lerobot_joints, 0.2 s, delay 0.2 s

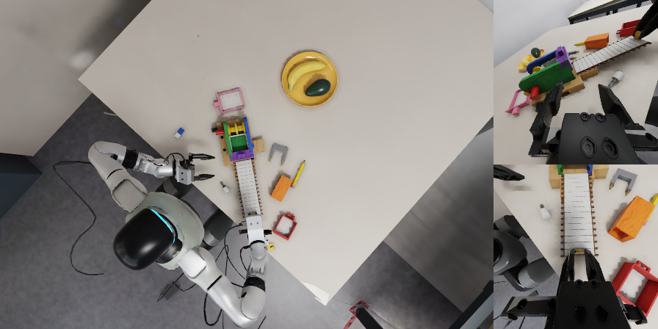R joints -5 -98 55 -26 57 -8 15, 192 -168 45, 42 58 -70, 81 -59 0, 16. L joints 2 68 -57 -34 -13 -3 22, 210 49 64, 72 -65 -26, -69 -60 -40, 61. Camera 266 -65 1327, 3 3 -100, 71 -70 0
{"right_j1.pos": -4.6, "right_j2.pos": -97.5, "right_j3.pos": 55.1, "right_j4.pos": -25.8, "right_j5.pos": 56.7, "right_j6.pos": -8.1, "right_j7.pos": 15.5, "right_grip.pos": 19, "left_j1.pos": 1.9, "left_j2.pos": 67.9, "left_j3.pos": -57.0, "left_j4.pos": -34.4, "left_j5.pos": -12.7, "left_j6.pos": -3.2, "left_j7.pos": 21.8, "left_grip.pos": 74}

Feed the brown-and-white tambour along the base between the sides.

{"right_j1.pos": -5.4, "right_j2.pos": -96.6, "right_j3.pos": 54.8, "right_j4.pos": -25.6, "right_j5.pos": 56.6, "right_j6.pos": -7.6, "right_j7.pos": 15.9, "right_grip.pos": 0, "left_j1.pos": 1.9, "left_j2.pos": 67.9, "left_j3.pos": -57.0, "left_j4.pos": -34.4, "left_j5.pos": -12.7, "left_j6.pos": -3.2, "left_j7.pos": 21.8, "left_grip.pos": 73}
